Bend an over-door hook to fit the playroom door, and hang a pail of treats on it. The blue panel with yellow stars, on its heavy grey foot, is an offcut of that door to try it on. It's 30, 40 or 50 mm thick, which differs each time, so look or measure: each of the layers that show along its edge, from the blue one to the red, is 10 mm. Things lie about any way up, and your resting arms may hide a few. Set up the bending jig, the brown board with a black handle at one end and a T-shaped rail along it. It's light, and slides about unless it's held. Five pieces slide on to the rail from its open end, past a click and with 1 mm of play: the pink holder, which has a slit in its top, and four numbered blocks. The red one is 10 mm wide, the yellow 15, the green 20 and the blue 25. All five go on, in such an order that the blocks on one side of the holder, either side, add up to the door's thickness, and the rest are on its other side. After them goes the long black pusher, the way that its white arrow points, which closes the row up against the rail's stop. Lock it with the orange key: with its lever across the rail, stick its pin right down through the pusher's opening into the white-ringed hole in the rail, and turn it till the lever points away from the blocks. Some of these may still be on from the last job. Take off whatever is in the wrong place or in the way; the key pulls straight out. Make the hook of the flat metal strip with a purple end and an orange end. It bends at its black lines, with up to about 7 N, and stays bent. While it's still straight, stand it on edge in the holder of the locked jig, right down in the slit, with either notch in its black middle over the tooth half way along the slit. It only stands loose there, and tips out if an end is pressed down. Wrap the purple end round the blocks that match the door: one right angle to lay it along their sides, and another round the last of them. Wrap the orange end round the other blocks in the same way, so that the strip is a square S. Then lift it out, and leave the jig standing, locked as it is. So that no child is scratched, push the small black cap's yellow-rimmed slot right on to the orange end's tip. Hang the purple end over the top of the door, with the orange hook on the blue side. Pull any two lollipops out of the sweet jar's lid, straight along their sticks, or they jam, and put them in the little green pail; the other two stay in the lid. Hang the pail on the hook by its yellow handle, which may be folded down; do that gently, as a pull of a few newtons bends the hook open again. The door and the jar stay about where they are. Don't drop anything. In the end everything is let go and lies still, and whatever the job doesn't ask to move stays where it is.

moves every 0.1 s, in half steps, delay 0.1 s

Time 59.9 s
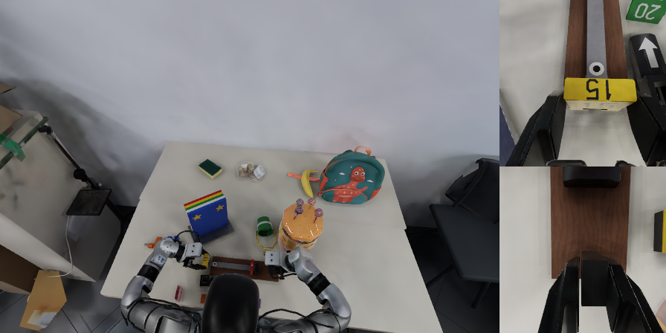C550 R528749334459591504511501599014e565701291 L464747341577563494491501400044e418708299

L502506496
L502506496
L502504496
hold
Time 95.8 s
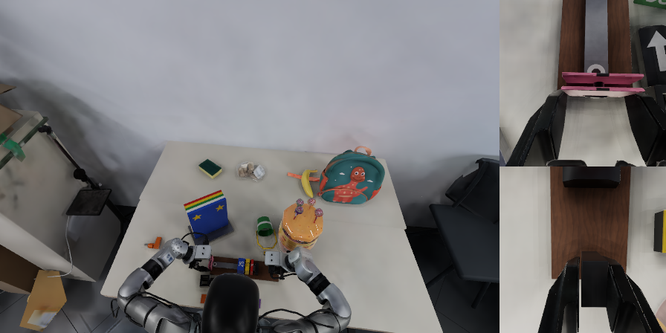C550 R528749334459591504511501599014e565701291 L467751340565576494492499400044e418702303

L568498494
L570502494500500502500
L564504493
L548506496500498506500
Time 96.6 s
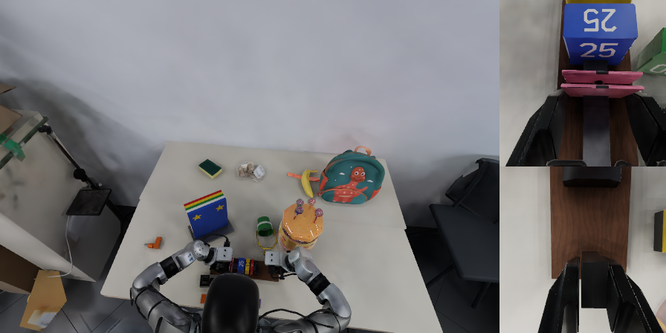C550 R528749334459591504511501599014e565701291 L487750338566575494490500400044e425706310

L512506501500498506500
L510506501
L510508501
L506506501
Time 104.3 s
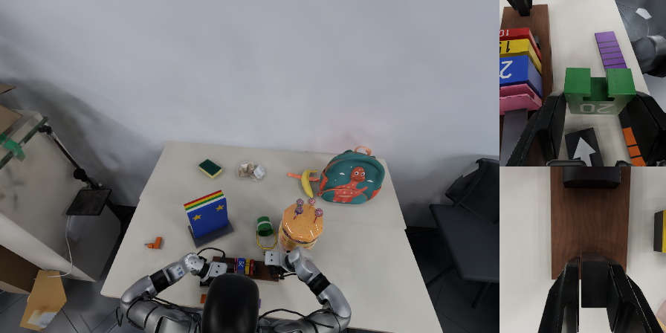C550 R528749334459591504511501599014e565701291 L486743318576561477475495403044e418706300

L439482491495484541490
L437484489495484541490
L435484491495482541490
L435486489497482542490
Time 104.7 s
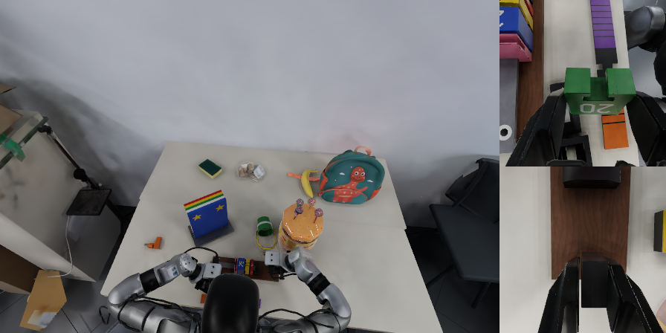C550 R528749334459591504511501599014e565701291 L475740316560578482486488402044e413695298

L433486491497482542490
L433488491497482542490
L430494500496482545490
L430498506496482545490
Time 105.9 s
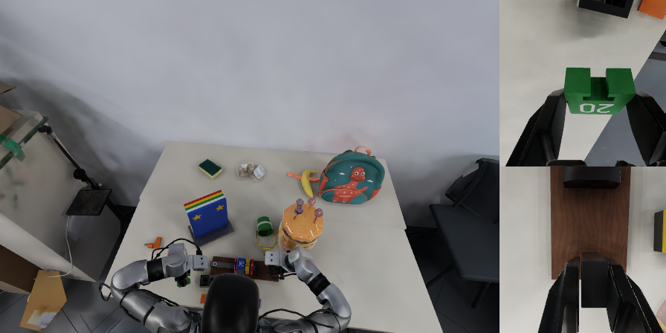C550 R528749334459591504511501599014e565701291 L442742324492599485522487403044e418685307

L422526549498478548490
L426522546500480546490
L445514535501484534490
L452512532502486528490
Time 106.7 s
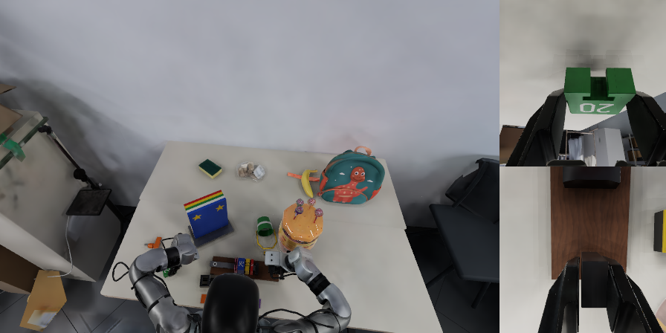C550 R528749334459591504511501599014e565701291 L426749334458588479539496408044e427688316

L483506511503494508490
L489508511504496504490
L493514509
L495514508
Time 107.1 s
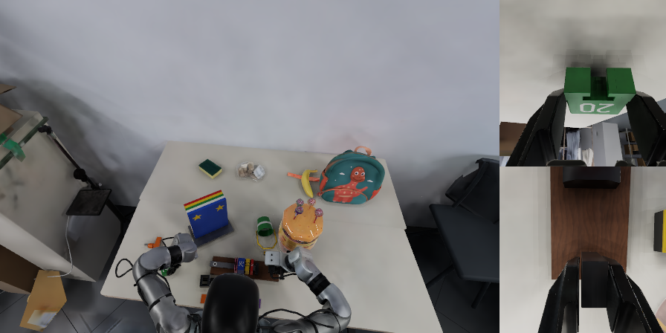C550 R528749334459591504511501599014e565701291 L423751334455587477541497409044e429689318

L497512512
L497510512
L495504510
L495504508
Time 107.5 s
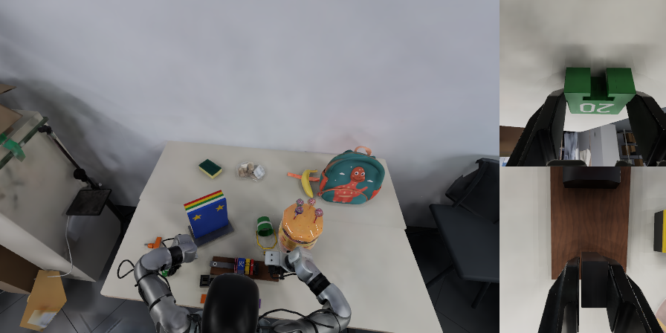C550 R528749334459591504511501599014e565701291 L423753335456587477542498409044e429690318

L497504506
L497504506
L497504506
L497502506
L497502506
L497504506
L498500504500500502514
L498498502500500500513
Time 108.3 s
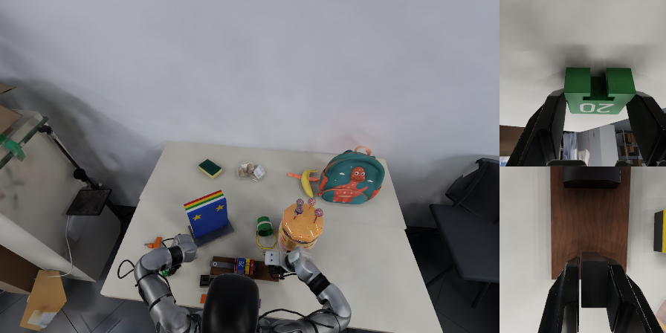C550 R528749334459591504511501599014e565701291 L423753335456587478543499410045e429691318

L498498502500500500511
L494496502
L505472514504502504500
L516446523504508506500
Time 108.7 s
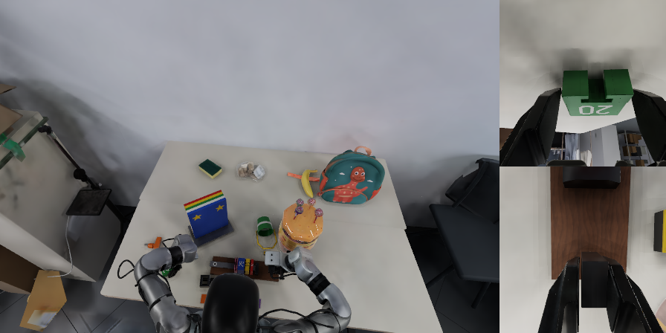C550 R528749334459591504511501599014e565701291 L424753335456587478541498409056e429690318

L506450520504524506500
L487470509504536506500
L476486502504544504500
L479484508506548503500
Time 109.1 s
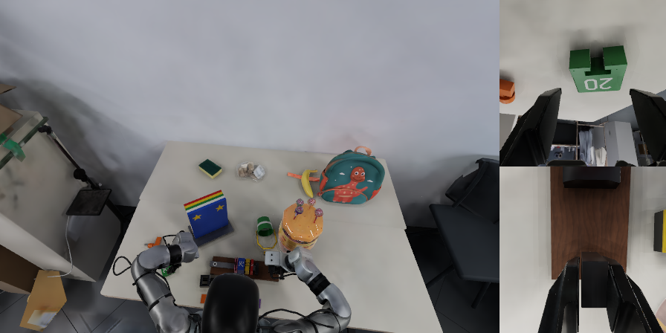C550 R528749334459591504511501599014e565701291 L424746336452587485529499404056e428684317

L481484510506550503500
L481486510506548503500
L483488509506548503500
L483488509506550503500
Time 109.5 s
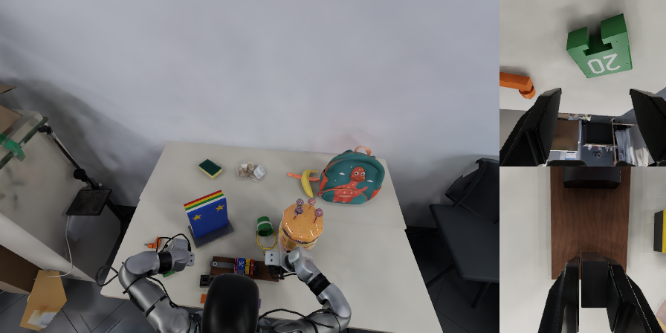C550 R528749334459591504511501599014e565701291 L420744337450587500502502400056e423680311

L483486509506550503500
L483486507506550503500
L483488507504550504500
L482488505504552504500
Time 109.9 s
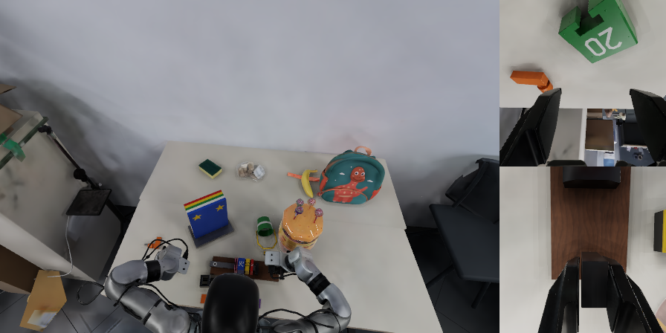C550 R528749334459591504511501599014e565701291 L416741337453586519472506404056e416677302

L484490505502552504500
L484490505502552504500
L487490507502552506500
L482488505504552506500
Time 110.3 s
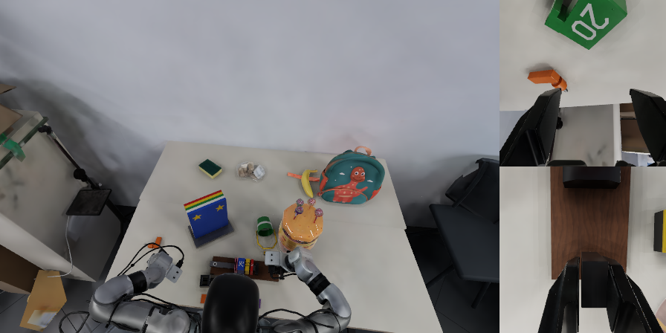C550 R528749334459591504511501599014e565701291 L414739338460586532449508414056e412676291

L481488508505552508500
L481486508504550506500
L483484509504552506500
L481484508504550506500
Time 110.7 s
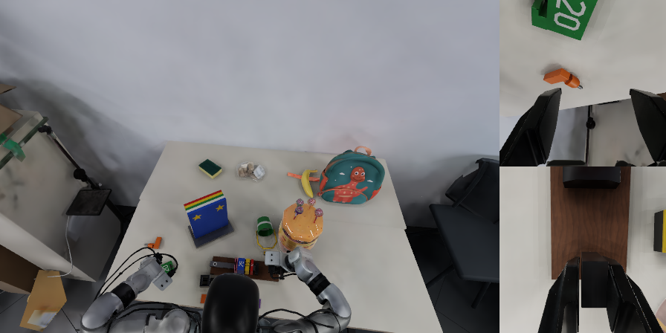C550 R528749334459591504511501599014e565701291 L411738338470584545427510432056e410678279

L484488505503550508500
L486492503503548508500e505486486
L490496501502546506500e505482490
L495494506506546505500
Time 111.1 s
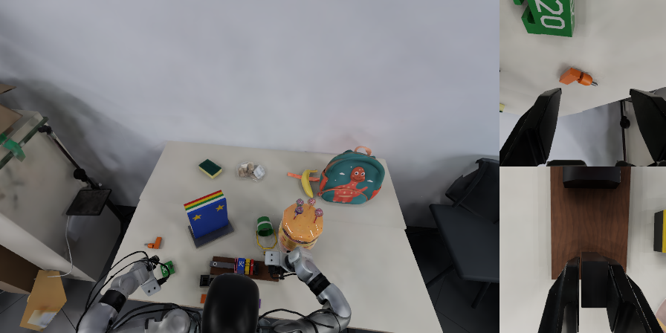C550 R528749334459591504511501599014e565701291 L410737338484584552410510457056e411678274

L501492512510548503500
L500502502506546505500
L500508498504544506500
L500510496502544506500
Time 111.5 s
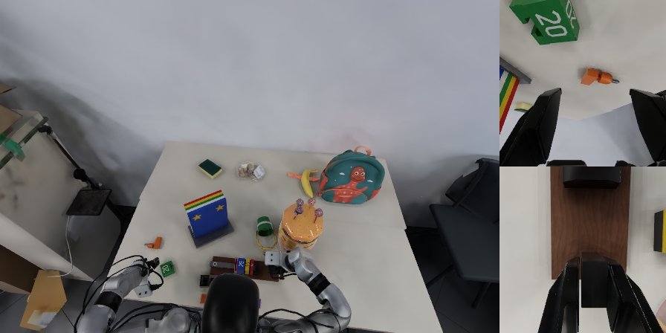C550 R528749334459591504511501599014e565701291 L412737339500581559402511485056e411676273

L500512496502544506500
L502510496504546506500
L502512496504546506505e501488518
L502512496504546506505e500488522
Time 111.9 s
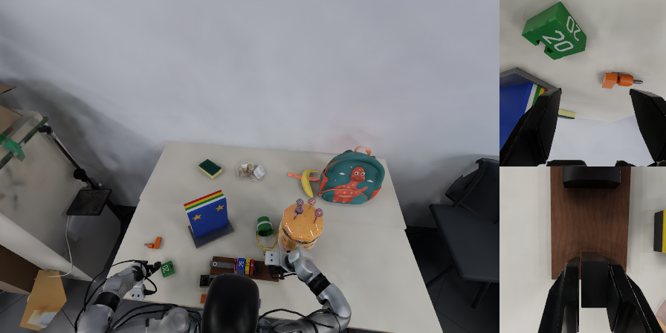C550 R528749334459591504511501599014e565701291 L414739337517580558402510515057e411676274

L504506504508546505500
L505496512512546505500
L502506500506544505500
L500512494504544506500
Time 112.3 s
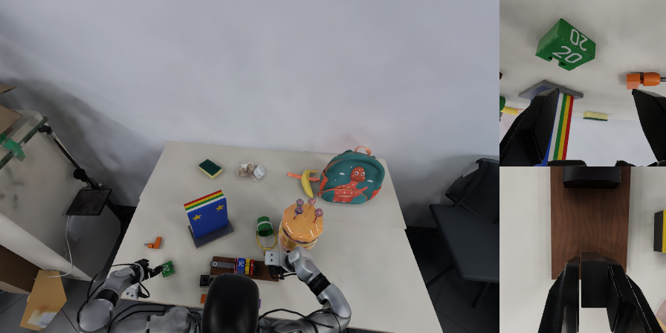C550 R528749334459591504511501599014e565701291 L417740338531578555408509539060e411675277

L500512494504544506500
L499512492504544506500
L499512492504544506505
L499512492504544506505
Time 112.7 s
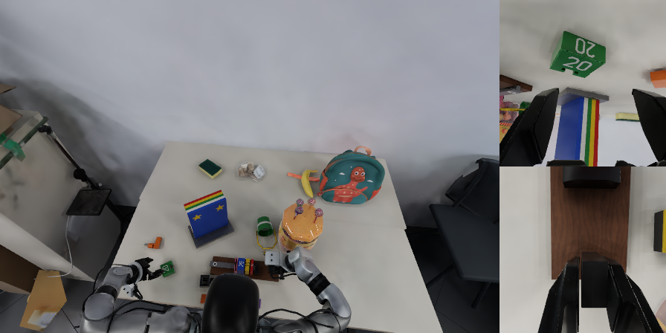C550 R528749334459591504511501599014e565701291 L419742337544577546423506563061e411676282

L497512492504546506500
L497512492504544506500
L497510492504544506500
L497510492504544506500
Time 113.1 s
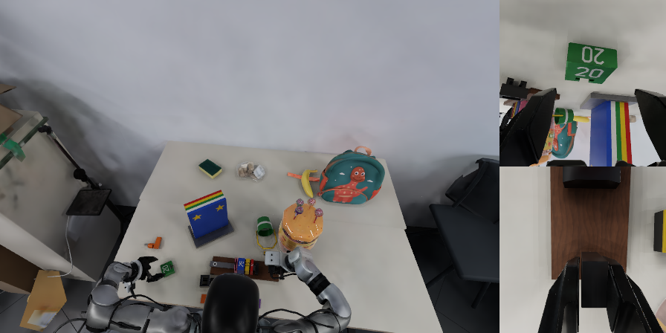C550 R528749334459591504511501599014e565701291 L422744336555576534443504582064e411679289

L492506495504528506500
L488502499504510504500
L486498501
L486500501
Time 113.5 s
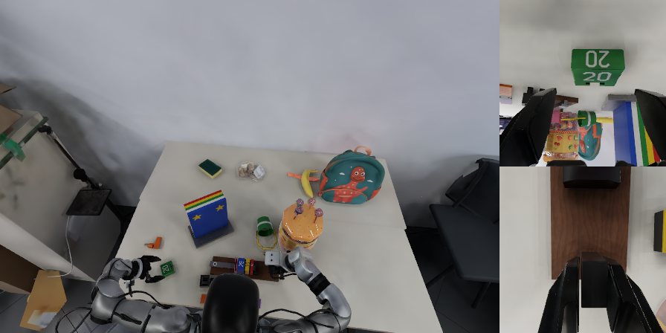C550 R528749334459591504511501599014e565701291 L423745335560576526458502591064e411681293

L488502499
L488502499
L490502499
L492500501
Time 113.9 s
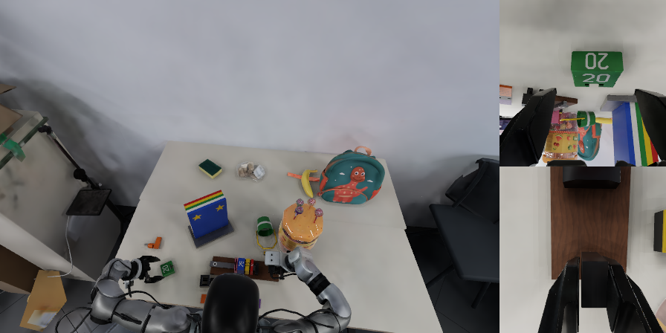C550 R528749334459591504511501599014e565701291 L422745334559576526457502590064e411682293

L496500500
hold
hold
L510514505
L521524508498500502500
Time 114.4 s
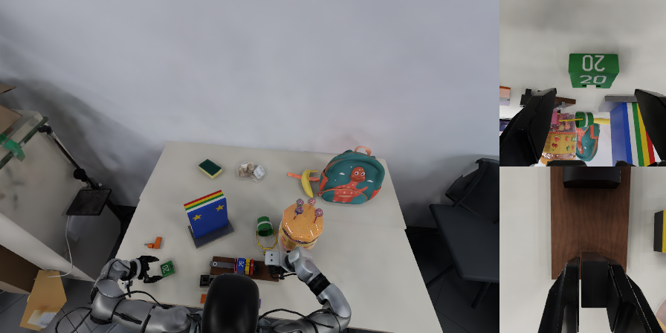C550 R528749334459591504511501599014e565701291 L421745335558577527457501590064e411682293

L525530508
L516520503
L514518505
L512518501
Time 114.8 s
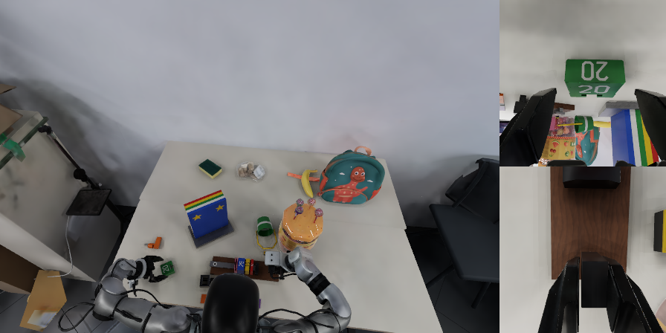C550 R528749334459591504511501599014e565701291 L424749336558577527456501590064e412683295

L514518503
L510514503
L512514503
L512514501
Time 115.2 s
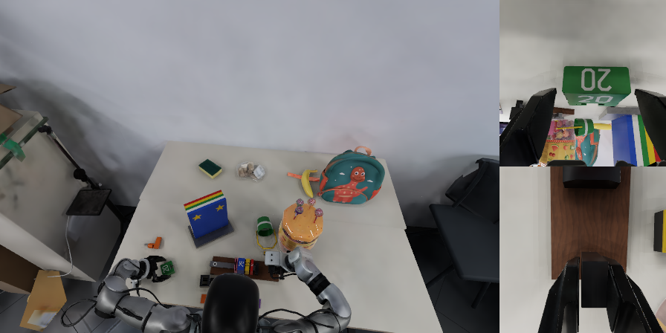C550 R528749334459591504511501599014e565701291 L426752337558577527456501590064e412684296

L510514503500500502500
L508510501
L506506498
L502502496
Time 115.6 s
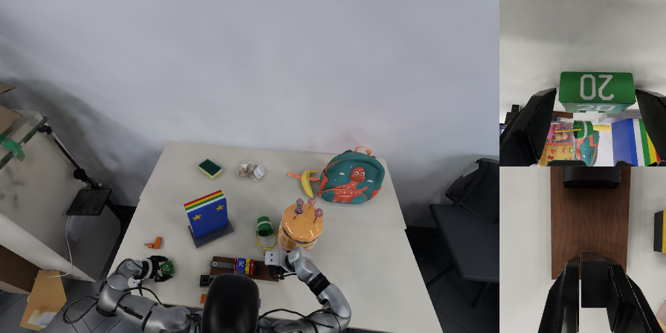C550 R528749334459591504511501599014e565701291 L427753338557578527456501590064e413685297

L502502498
L502500500500502500460
L502500498500502500460
L502502498500502500460
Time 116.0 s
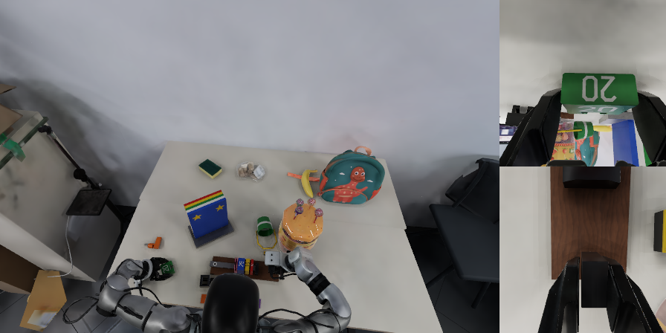C550 R528749334459591504511501599014e565701291 L427754337557578527456501590048e413685297

L500500500500502500460
L500500500500500500460
L500500500500500502460
hold
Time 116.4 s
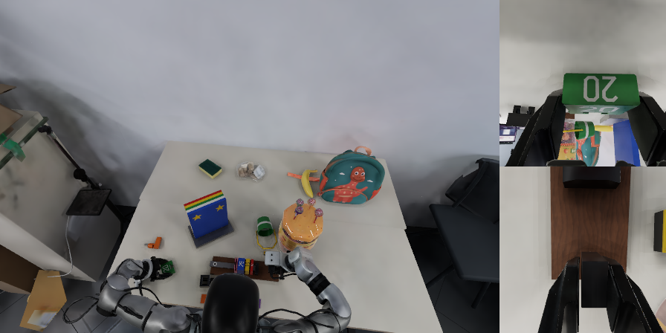C550 R528749334459591504511501599014e565701291 L428754337557578527457501590044e413685297

hold
hold
hold
L500472500500498498490
L502442500500494498490
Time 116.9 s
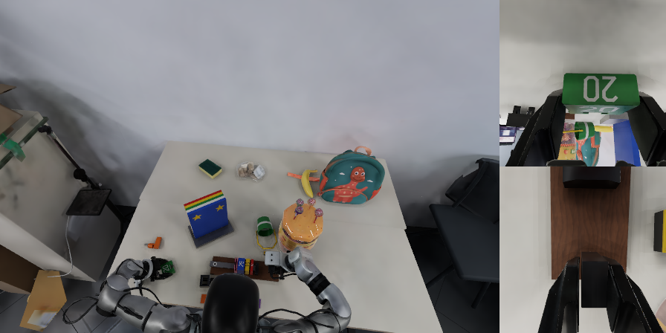C550 R528749334459591504511501599014e565701291 L428753337556578527456501590044e412684296

L506444501504480496490
L514470495501468494490
L517492493500460494490
L518488501505458494490
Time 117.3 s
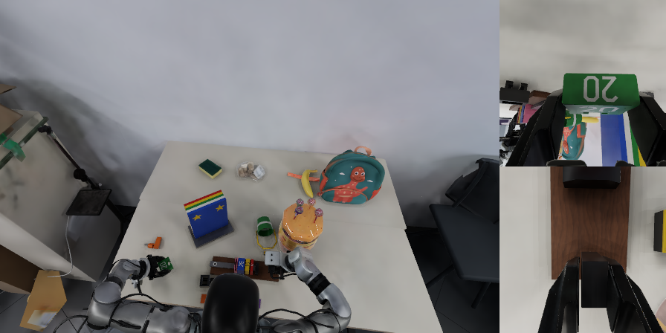C550 R528749334459591504511501599014e565701291 L427745338553576537443500582044e411678289

L521486506507458493490
L521484510509458493490
L521480512509458493490
L523480510509458493490
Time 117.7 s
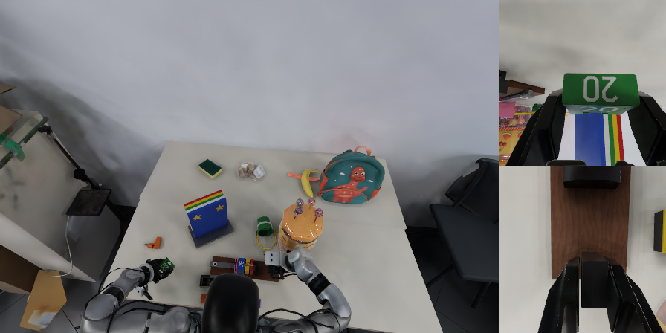C550 R528749334459591504511501599014e565701291 L428743338542574553423498564044e411677281

L521480510507458491490
L523480510507458491490
L521482510505456492490e504488500
L521482508503456492490e502488506
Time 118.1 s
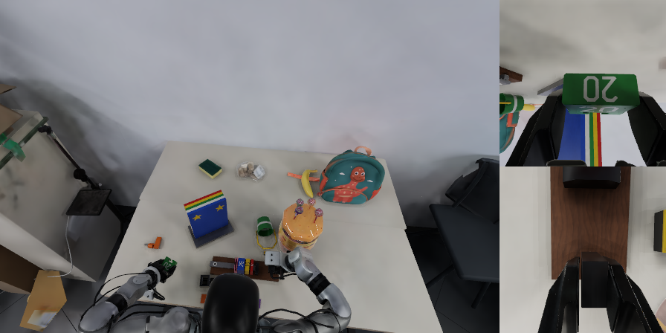C550 R528749334459591504511501599014e565701291 L430741338526571566407499537044e411676276

L523480514505458490490
L526472522507458487490
L523486510499456488490
L523490506495456486490
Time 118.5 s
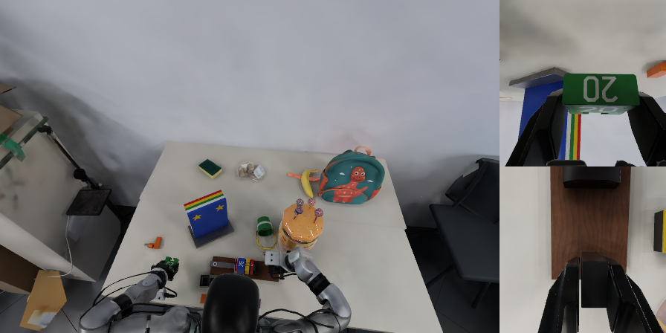C550 R528749334459591504511501599014e565701291 L432740339512570570401502515044e411675278

L522492504493458487490
L518492504493456487490
L520492504493456487490
L520492504493456487490
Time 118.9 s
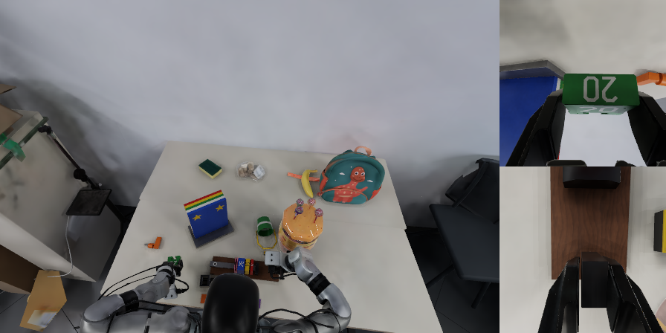C550 R528749334459591504511501599014e565701291 L434739340496573568402509485044e411676283

L518494501491456487490
L516494501491456485490
L518494503489458483490
L518492503488458481490
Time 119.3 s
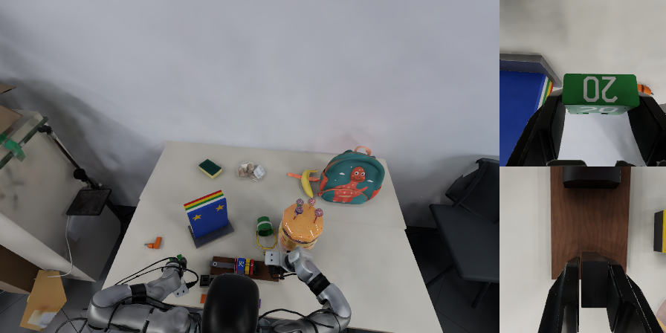C550 R528749334459591504511501599014e565701291 L436739340484578560410513459044e412678291

L520494502484460479490
L520494502484462477490
L520496502482464477490
L516496503482464477490
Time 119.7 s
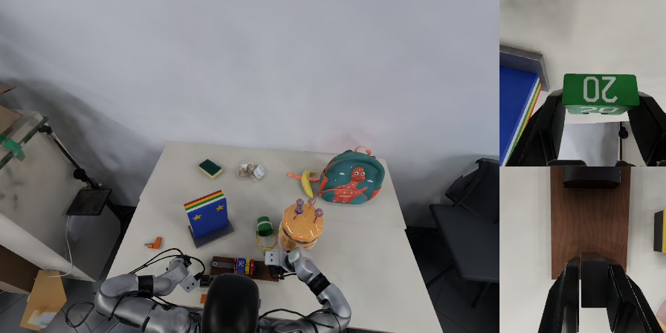C550 R528749334459591504511501599014e565701291 L439739339481585548422517440044e413678297

L518496504482464477490e508506521
L521496506482464475490e508508519
L525492510484466473490
L527488512484468471490
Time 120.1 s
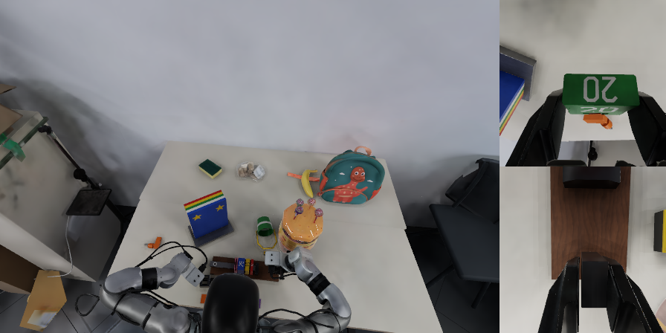C550 R528749334459591504511501599014e565701291 L441740338483593532439516422044e415679301

L525494508481470469490
L527494510481474467490
L529494510483478465490
L531496509481480463490
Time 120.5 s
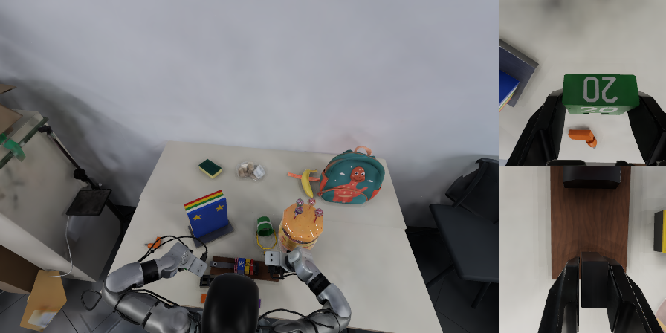C550 R528749334459591504511501599014e565701291 L443741339496599516459513410044e416679302

L531496507481480461490
L529494510483480461490
L531494509483482459490
L531496511485484459490
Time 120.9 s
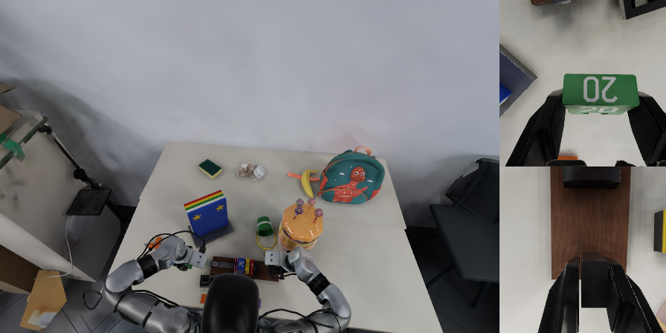C550 R528749334459591504511501599014e565701291 L446742338513599505472508404044e416680302

L531498513486486457490
L533498513488488455490
L535498513490490453490
L535498515492492450490
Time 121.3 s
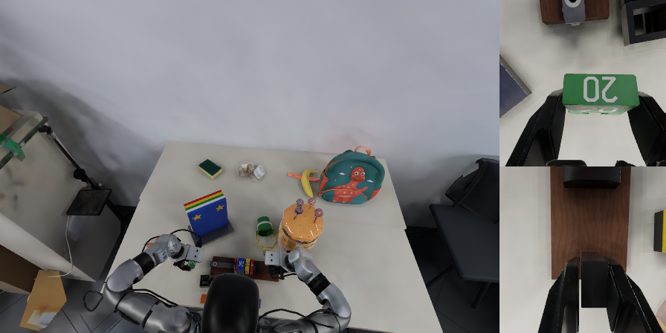C550 R528749334459591504511501599014e565701291 L450745338535594496483502401044e415682302

L535500515496494450490
L536500517498494450490
L534500519498496448490
L534498519500496450490
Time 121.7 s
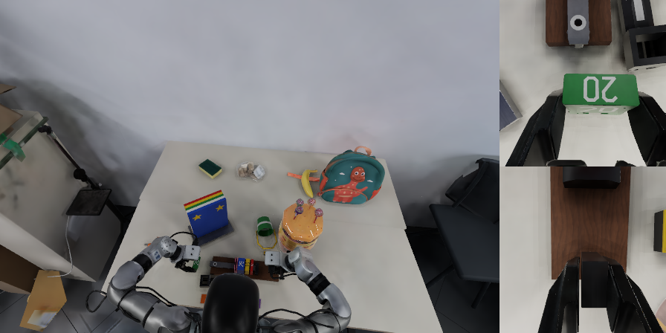C550 R528749334459591504511501599014e565701291 L455749338561578491488498401044e416688304

L522490520503496464490
L520484518504496478490e502524500
L521484516505498486490
L527488514505498488490
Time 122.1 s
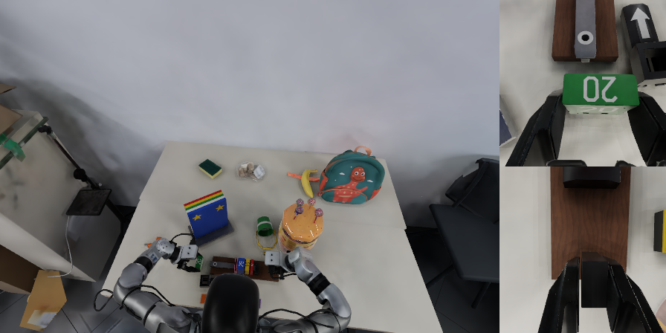C550 R528749334459591504511501599014e565701291 L458750339573568491489498401044e417694305

L523488514505498492490
L523492510503498492490
L523492508503498490490
L519492506503500492490
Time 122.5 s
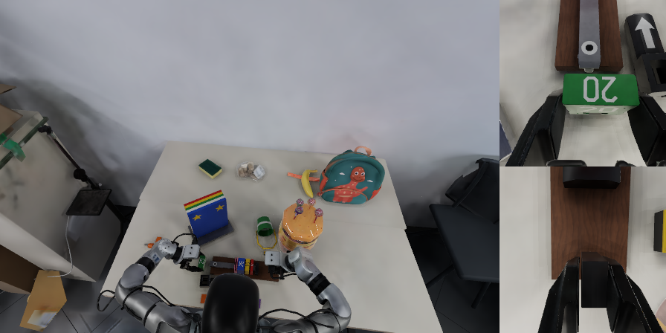C550 R528749334459591504511501599014e565701291 L460750339574566491490498401044e418696305

L513488509503498494490
L511486511503498494490
L509486509503498494490
L509486509503500494490
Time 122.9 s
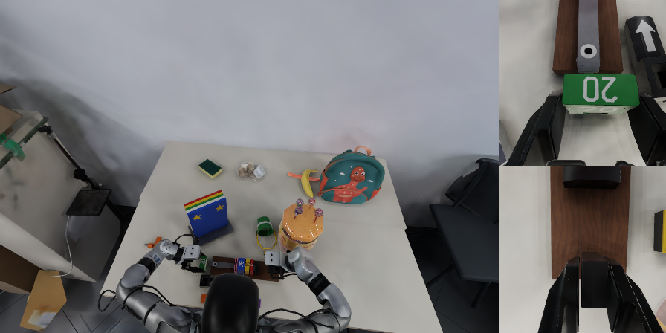C550 R528749334459591504511501599014e565701291 L461751339575566491490498401044e418696305

L509486509504500496490
L507490507
L504492506
L502494504
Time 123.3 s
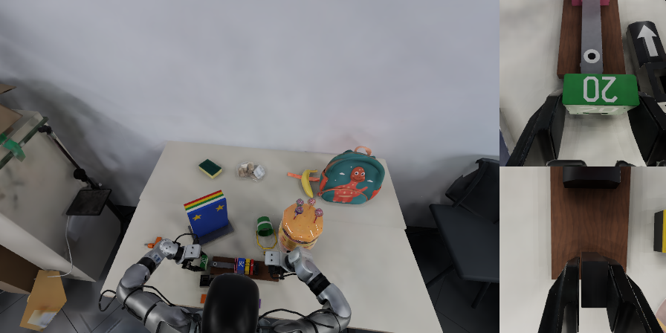C550 R528749334459591504511501599014e565701291 L462750340576564492490499400044e418696305

L502496502
hold
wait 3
L506498501
L512498501
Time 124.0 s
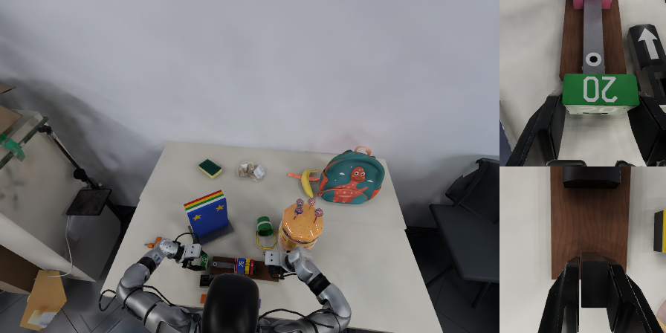C550 R528749334459591504511501599014e565701291 L462749340576564492490500400044e418696306

L510498501
L504500500
L500502498
hold
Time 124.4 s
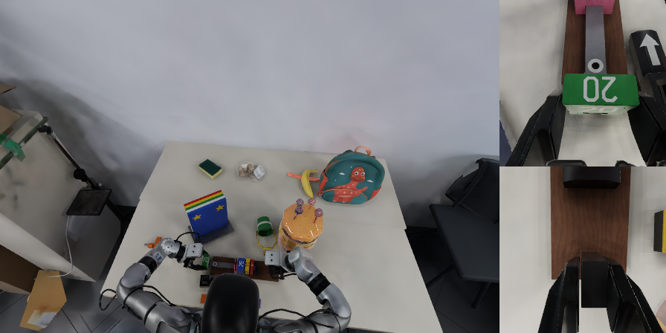C550 R528749334459591504511501599014e565701291 L464749340577564493490500400044e418696306

hold
L500504498500500500490
L500504498
L500504498
L500504496
L500504496
L500504498
hold
